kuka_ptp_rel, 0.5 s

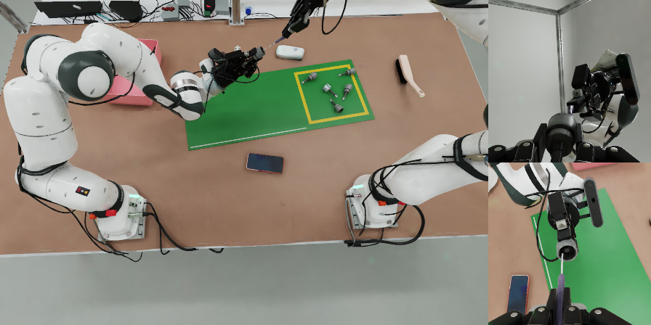R joints 38 -7 -7 -108 27 109 -55, 424 -137 452, -9 47 -88, 97 -14 -18, 10. L joints -23 36 -19 -119 -135 78 77, 426 -48 362, 7 -78 62, -4 62 78, 32. Camera -174 26 1018, 31 -2 -95, -4 -100 1

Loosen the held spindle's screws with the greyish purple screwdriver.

R: PTP_REL {A1 -0.25, A2 0.11, A3 0.34, A4 0.19, A5 -0.17, A6 -0.09, A7 -0.31}
R: GRIP(0.3)
L: PTP_REL {A1 -0.88, A2 -0.28, A3 0.90, A4 -0.16, A5 -0.48, A6 -0.25, A7 -0.38}
L: GRIP(0.0)
